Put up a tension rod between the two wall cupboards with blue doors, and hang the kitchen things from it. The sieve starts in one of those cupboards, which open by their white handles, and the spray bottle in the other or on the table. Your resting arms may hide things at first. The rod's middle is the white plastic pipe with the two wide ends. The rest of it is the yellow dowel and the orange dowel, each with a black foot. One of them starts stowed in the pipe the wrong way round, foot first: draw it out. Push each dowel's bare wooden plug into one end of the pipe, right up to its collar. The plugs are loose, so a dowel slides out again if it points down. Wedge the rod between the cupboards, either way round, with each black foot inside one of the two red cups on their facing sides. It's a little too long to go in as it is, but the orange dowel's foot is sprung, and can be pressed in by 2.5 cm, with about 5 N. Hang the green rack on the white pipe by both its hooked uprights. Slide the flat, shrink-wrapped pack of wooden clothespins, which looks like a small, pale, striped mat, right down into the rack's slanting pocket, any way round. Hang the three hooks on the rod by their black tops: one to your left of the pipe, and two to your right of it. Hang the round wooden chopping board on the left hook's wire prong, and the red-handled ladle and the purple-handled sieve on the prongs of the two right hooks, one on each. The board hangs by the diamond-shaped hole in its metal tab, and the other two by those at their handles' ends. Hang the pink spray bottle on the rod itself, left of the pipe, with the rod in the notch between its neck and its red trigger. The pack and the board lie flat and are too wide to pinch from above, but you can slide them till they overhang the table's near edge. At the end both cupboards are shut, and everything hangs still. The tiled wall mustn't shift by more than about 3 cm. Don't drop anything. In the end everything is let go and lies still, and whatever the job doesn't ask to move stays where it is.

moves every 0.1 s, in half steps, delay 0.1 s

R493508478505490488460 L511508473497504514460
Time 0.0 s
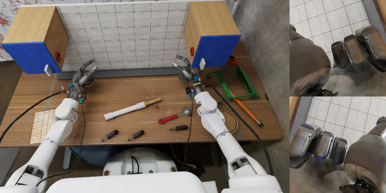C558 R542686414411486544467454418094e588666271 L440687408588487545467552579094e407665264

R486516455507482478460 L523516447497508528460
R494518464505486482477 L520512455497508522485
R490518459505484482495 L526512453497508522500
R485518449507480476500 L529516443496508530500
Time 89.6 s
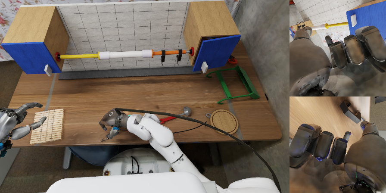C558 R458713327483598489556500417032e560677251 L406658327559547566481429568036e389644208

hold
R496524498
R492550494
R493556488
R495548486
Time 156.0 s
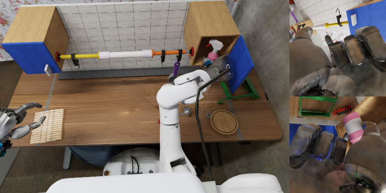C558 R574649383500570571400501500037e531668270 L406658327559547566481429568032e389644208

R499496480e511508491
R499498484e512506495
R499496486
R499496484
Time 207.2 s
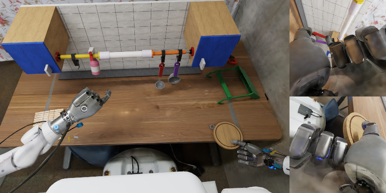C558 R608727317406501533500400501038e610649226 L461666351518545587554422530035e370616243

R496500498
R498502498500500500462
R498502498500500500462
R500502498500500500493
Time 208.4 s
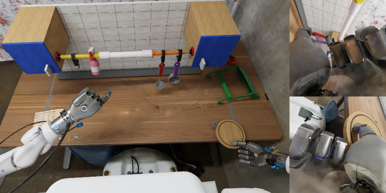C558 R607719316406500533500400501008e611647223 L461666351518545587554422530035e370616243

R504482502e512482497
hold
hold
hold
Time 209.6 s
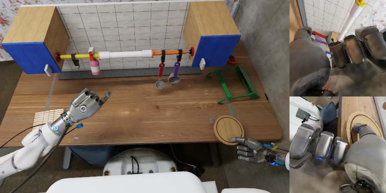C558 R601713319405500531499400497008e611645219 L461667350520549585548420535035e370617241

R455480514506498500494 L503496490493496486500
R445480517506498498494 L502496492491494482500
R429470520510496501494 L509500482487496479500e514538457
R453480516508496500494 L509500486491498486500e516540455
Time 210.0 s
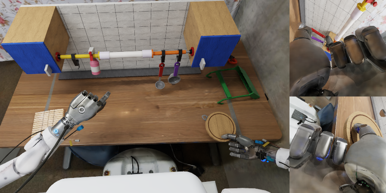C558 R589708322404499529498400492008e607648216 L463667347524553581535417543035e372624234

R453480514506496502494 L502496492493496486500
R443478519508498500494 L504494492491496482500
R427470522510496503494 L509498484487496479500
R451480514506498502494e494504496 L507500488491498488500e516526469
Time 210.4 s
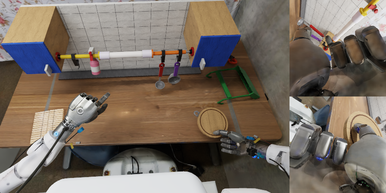C558 R580705325404498527499401488008e604651215 L463667345527555579526417549035e374629228

R453480516506498502494e496502496 L507498488493498486500e518528467
R447484515506498500494 L502496492489494481500
R429474518510498503494 L507498488487494479500
R451480514508498502494 L509498488493498486500
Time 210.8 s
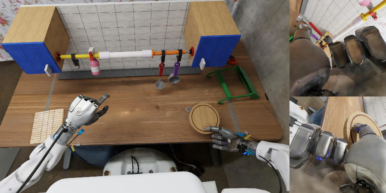C558 R570701328404496527500401484008e602653214 L464667343532557576514418556035e377633223

R451480514506498504494 L507500490493498486500
R443478519508500504494e486512499 L506500492489496481500
R425470522510500507494e482514499 L509500488487496479500
R453482512506498502494 L508498492491498486500
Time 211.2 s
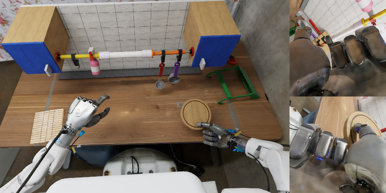C558 R559697332404492526503402479008e598656214 L465667342537558572503421562035e379635220

R453484512506500504494 L506498492491498486500
R443478519508502504494 L506498492489496481500
R425470520510500507494 L509500490487496479500
R449476513506498504494e494506506 L508498494493498486500
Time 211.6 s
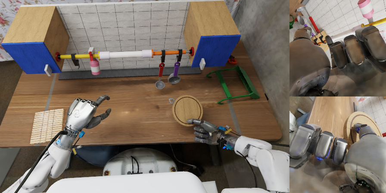C558 R549694335404489527505403475008e594659214 L465667340542559569493427567035e380637218

R451478514506500506494e496506506 L506498494493498486500
R445480519506502504494 L506498496489496481500
R427474518508500508494 L508498494487496479500
R449476513506498506494 L508498494491498486500
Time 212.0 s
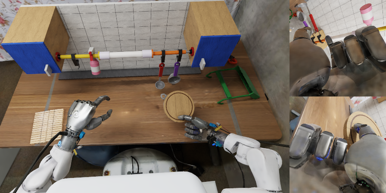C558 R537690338405483527509405470008e590662215 L466667339548559565481434573035e382639215

R451478514506500506494 L506498494493498486500
R443476519506502506494 L506498496489496481500
R427468520507502510494e473518511 L508498494487494479500
R449476513506500508494e488508507 L508498496493498486500
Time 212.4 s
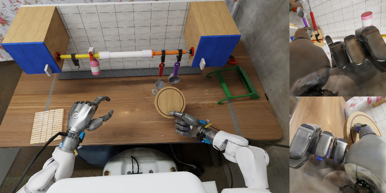C558 R528686341406479527511406468008e585665217 L467667339553557563473441576035e384640213

R449480511504500506494 L506500496491498486500
R443478519504502508494 L504500498489496481500
R427468520505502512494 L508498496487496479500
R451476514506502508494 L506498496493498488500
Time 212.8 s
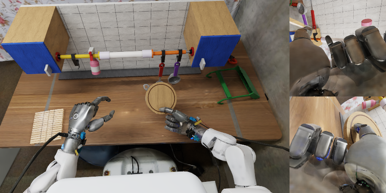C558 R518683344408474528516407466008e580668219 L468667338558555560464451580035e386642211

R449476513504500508494 L506496498493496486500
R441474519504502508494 L506498498489496481500
R427468522503502512494 L508498498487496479500
R451476514504500508494 L506496498493498486500
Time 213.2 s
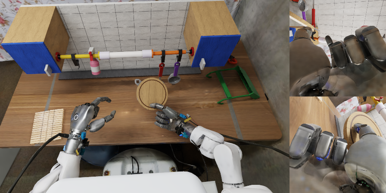C558 R507679347410468529520409463008e573670221 L469667338562553558457462582035e389644209

R451476514504500508494 L506496498491498486500
R443476519504502508494 L506498498489496481500
R427468520503502512494 L506498498487494479500
R451478514501502510494 L506500500491496486500
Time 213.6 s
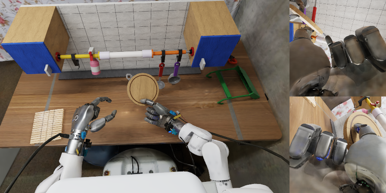C558 R495674351412462530525411461008e567673223 L470667338568549555450475583035e392646207

R478488505 L508496500489496481500
R496496502e506500502 L508498502483494471500
R498496502e510500503 L510496503482494467500
L510496505482494467500
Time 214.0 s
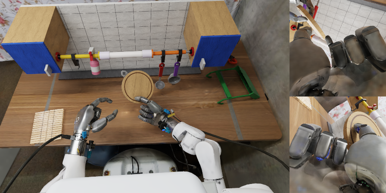C558 R493673352413460530527412461008e564673224 L471668338574542553444494583035e397649204

L510494507482492467500
L510494507480492469500
L510494507480494467500
L508492508482494467500
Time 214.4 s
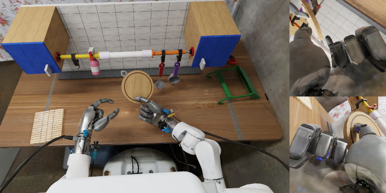C558 R493673352413460530527412461008e564673225 L472668339579533551441517579035e403652201

L507494512482492469500
L509492514482492467500
L509492514482494467500
L507492516482494467500
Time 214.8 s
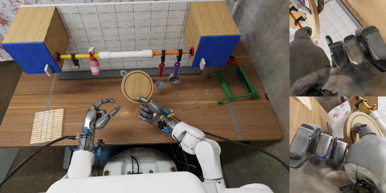C558 R492673352413460530527412461008e564673225 L474669342583520552446545571035e412657199

L505492520482492467500
L505490524482492469500
L505490522483492471500
L503488520487494475500
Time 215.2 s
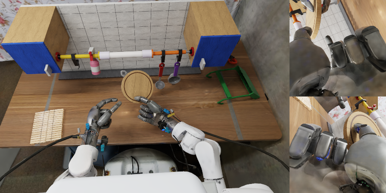C558 R492673352413460530527412461008e565673225 L475669345584508554455566560035e422662200

L501492518489496479500
L499492518491494482500
L501492518489494479500
L501494516489496479500
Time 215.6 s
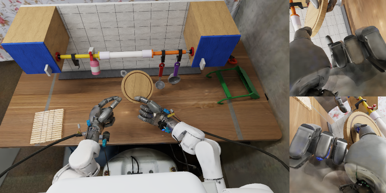C558 R492673352413460530527412461008e565673225 L476669348583501556464578552035e430665203

L497492512495496488500
L496494508
L500494502
L502496502
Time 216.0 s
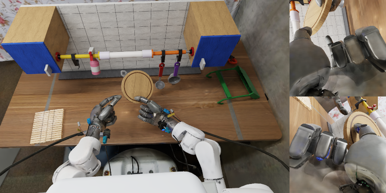C558 R492673352413460530527412461008e565673225 L476668350581498558467581549035e434667204

L502496502
L500496502
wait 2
L513498511
L525498519
L529502520498498500500
L523504513
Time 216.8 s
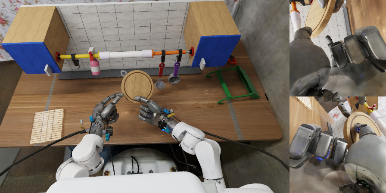C558 R492673352413460530527412461008e565673225 L478667352581498559467581549035e436668207

L522502509
L516502509
L514504509
L513504511
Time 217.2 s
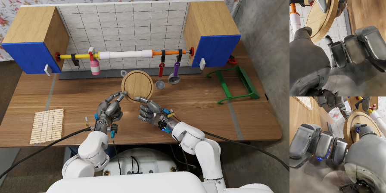C558 R492673352413460530527412461008e565673225 L482667354581498559467581548035e438670210

L510504507
L508502504
L510504507
L508504506
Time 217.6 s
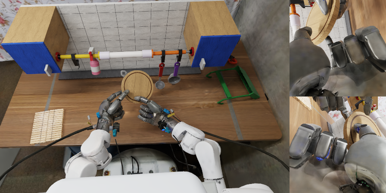C558 R492673352413460530527412461008e565673225 L484667356581498559467581548035e440671212

L504504502
L500504500500498500463
L500504500500498500463
L502504498498500500493
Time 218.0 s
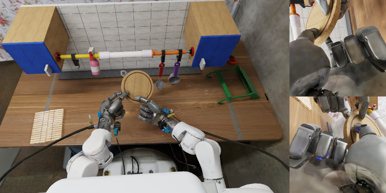C558 R492673352413460530527412461008e565673225 L484667356580498560467581548009e440671213

L502504498498500500493
L502502498500500500493
hold
hold
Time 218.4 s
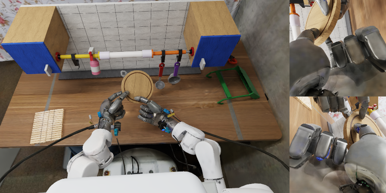C558 R492673352413460530527412461008e565673225 L484667356580498560466581548009e440671213

hold
hold
R500498500500500500527
R500498500500500500527
R500500500500500500519
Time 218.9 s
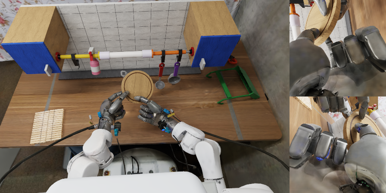C558 R492672352413459530528412461028e565673225 L485669356580498559467581547009e440671213

R502506500 L496494504
R502504500 L496494504
R502504500 L496494504
R502504500 L498496502
R520512493 L498496502
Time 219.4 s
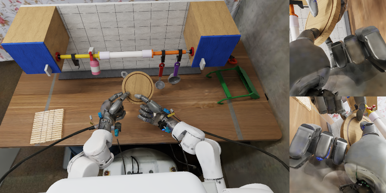C558 R492672352413459530528412461030e565673224 L484668356580498560467581548009e440671213

R535520488
R541524488
R524514493
R518510493
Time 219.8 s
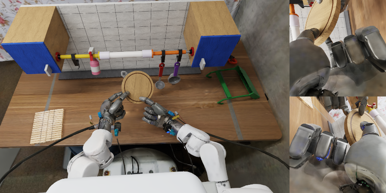C558 R498675350413460530527412461030e568672222 L484668356580498560467581548009e440671213

R518508493
R520512493
R516510495
R514508495
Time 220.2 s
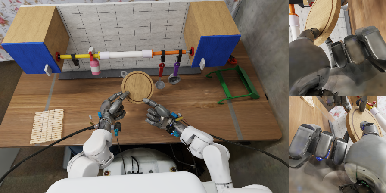C558 R501677349413460530527412461030e570671221 L484668356580498560466581548009e440671213

R514506495
R514506495
R512506495
R508506496
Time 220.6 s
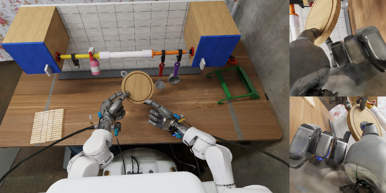C558 R504678348413460530527412461030e571671220 L484668356580498560467581548009e440671213

R504502498
hold
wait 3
R525504511504506492500 L477488489508504502493
R553508525509512486500 L451474477514506505493
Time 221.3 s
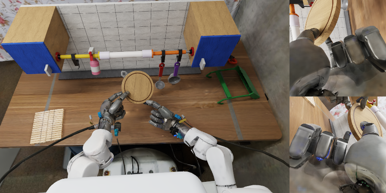C558 R505678348413460530526412460030e572670219 L484667356581497559467581549009e439670212

R568508532511516485500 L431472472518504507493
R543504520507510490500 L455484482510502505493
R541506518505510490500 L452494490510504507493
R555508527509512486500 L442490489518508509493
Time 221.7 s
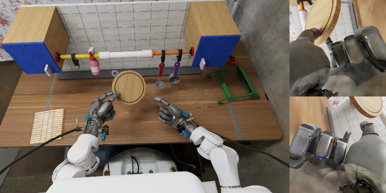C558 R515680353413466535515413454030e574669218 L475662352583494555467574558009e430666205

R568508534511516483500 L422494490521506513493
R543506520505510490500 L446506493510502509493
R541508518505510490500 L450512501509502511493
R555510527509514486500 L448508505515506513493
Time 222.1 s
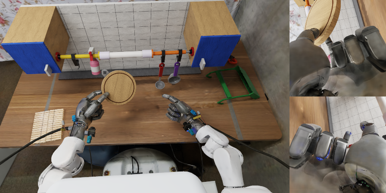C558 R526681359413472541502415448030e575669218 L464659350587492549467564569009e421662201

R568510532509516484500 L431514508517504515493
R543508520505510490500 L452514506509502511493
R545506520507512490500 L456516508509502511493
R557504527509514486500 L451514512515506515493
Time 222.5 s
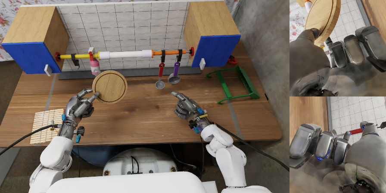C558 R536682363415477547491418444030e576669218 L455660352588493546464555576009e416661202

R568506532511516485500e512498507 L437520517517506517493
R543504520507510490500 L455516512511502511493
R541500516507510488500 L455518516511502513493
R557494521511512483500 L451520519515506517493
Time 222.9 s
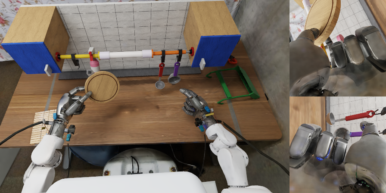C558 R546683368417482553479422441030e578668218 L446662354591497542463543583009e412661206

R563492521513514481500 L441522525515506519493
R563486517513514481500 L438528529515506521493
R565480515515512479500 L436530535517506523493
R558482511513510483500 L442530531515504519493
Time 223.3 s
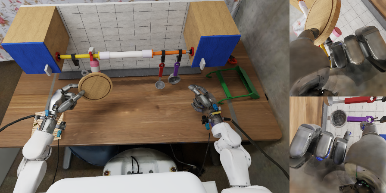C558 R558681371420488559463432436030e579668219 L436665358593504536464527589009e408663215

R554484509511510483500 L446532533513504517493
R554480507513510481500 L446538539513506521493
R558478509513510481500 L446538543513504521493
R554480507513510481500 L448540543513504519493
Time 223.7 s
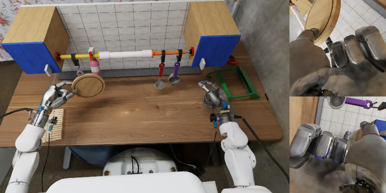C558 R569676373423492564450444433030e581667219 L426671365593514533465512593009e404665229

R554478507513510481500 L450544545511506521493
R552476507513510481500 L445544547511504521493
R556470505517510475500 L462524530507500512493
R556462501522510471500 L483512513
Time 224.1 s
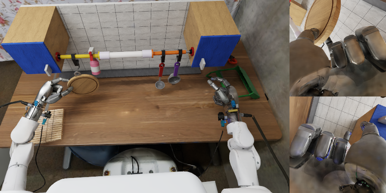C558 R581671374427498568437462432030e583667219 L417678373592524531468499595009e402665247

R552458497522508469500 L496506502
R546456494520508469500 L498502500
R541454490520506469500 L498502500
R533454488522504469500
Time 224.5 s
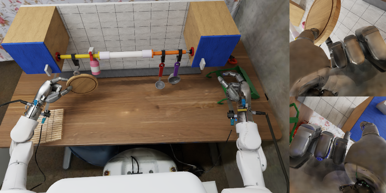C558 R589663373430503572429485431030e585666220 L417679373592524531468499595009e402665249

R527458483520502467500
R523462483520500467500e526488503
R517464479520498467500
R511472479518498467500
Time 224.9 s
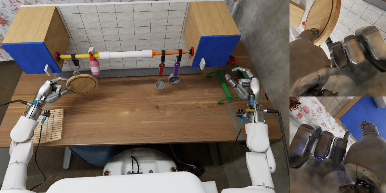C558 R593654370432508573428512431030e589664220 L417679373592524532468499595009e402665249

R503476474518496467500
R497476472518494467500
R490482469516492467500
R486486467514492467500
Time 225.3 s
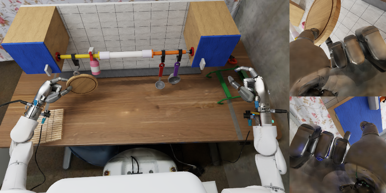C558 R591648363432517571439540432030e593662221 L417679373592524532468499595009e402665249

R484496465514490467500
R482502461512488467500
R480512459510486466500
R478516455510484466500
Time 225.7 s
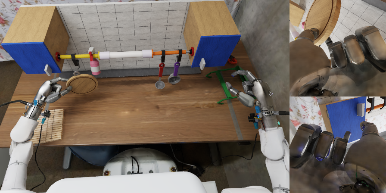C558 R587649357431527567455557431030e596660221 L417679373592524532468499595009e402665249

R478522457508484470500
R482522461503486476500
R486520469503488480500
R495510484503494490500
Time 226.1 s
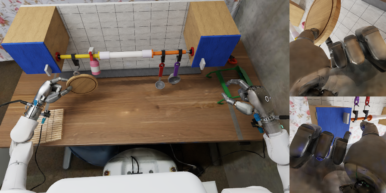C558 R581654347430539560478568430030e600658221 L417679373592524532468499595009e402665249

R497506488502494492500
R491508484503494490500e516486497
R491508486503494490500e516484495
R493508486500494492500
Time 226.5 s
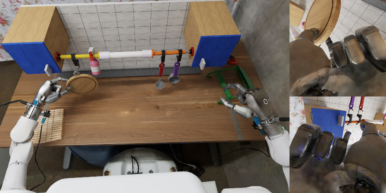C558 R580656345430542558484570430030e601656221 L417679373592524532468499595009e402665249

R493506488500496494500
R495506490500496494500
R493506488500496494500
R495506490502496492500e516482495
